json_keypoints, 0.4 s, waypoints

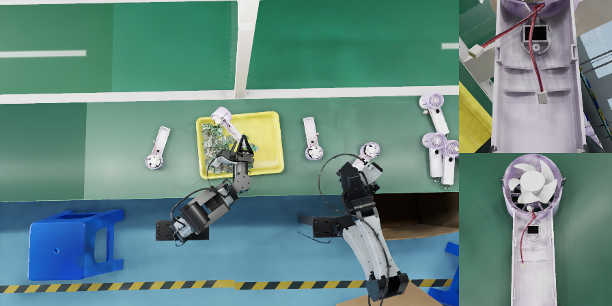R 204 -361 123, 53 -46 -71, -65 -76 1, 97. L 334 77 116, 100 -4 -5, 3 -45 89, 40. Camera 99 128 1475, 14 -1 -99, -2 -100 0
{"right": {"points": [140.3, -305.7, 208.5, 242.1, -316.8, 122.8, 165.7, -405.5, 123.5]}, "left": {"points": [214.6, 80.8, 121.9, 335.3, 63.1, 142.5, 333.4, 90.0, 88.6]}}

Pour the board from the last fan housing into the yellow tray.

{"right": {"points": [140.3, -305.7, 208.4, 242.3, -316.5, 122.8, 165.4, -405.7, 123.4]}, "left": {"points": [208.1, 150.2, 137.4, 326.5, 120.4, 142.2, 325.7, 146.7, 104.6]}}
